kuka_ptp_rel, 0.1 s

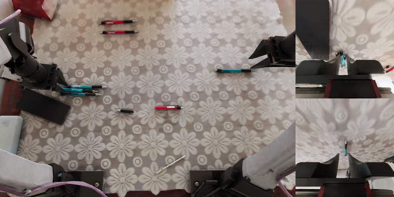R joints -26 124 98 -68 -6 64, 367 -354 53, -1 13 -99, -100 1 1, 33. L joints 14 105 64 -48 -2 -69, 298 281 13, -1 4 -100, 99 -12 -1, 20. Camera 85 -1 609, 28 -1 -96, -1 -100 0

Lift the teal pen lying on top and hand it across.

R: GRIP(33.8)
L: PTP_REL {A1 0.05, A2 -0.02, A3 -0.03, A4 0.01, A5 0.01, A6 0.05}
L: GRIP(20.7)
